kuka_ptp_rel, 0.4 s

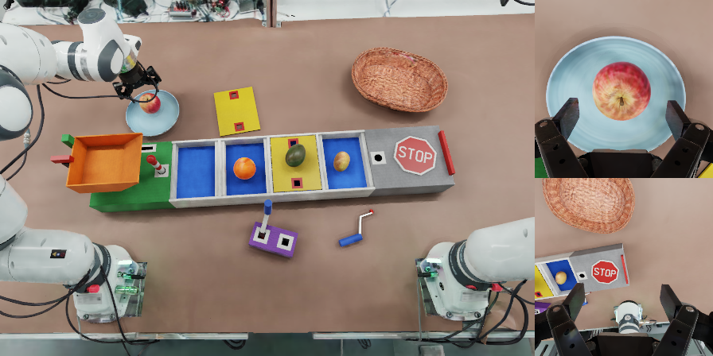R joints 1 0 -6 -87 1 82 4, 529 -562 483, -11 0 -99, -12 -99 1, 85. L joints -3 23 -4 -118 2 143 -38, 587 459 82, 0 0 -100, 51 -86 0, 85. Camera -80 9 1036, 34 2 -94, -1 -100 -2

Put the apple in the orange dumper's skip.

R: GRIP(85.4)
L: PTP_REL {A1 -0.26, A2 2.54, A3 0.19, A4 0.15, A5 0.21, A6 2.39, A7 -0.25}
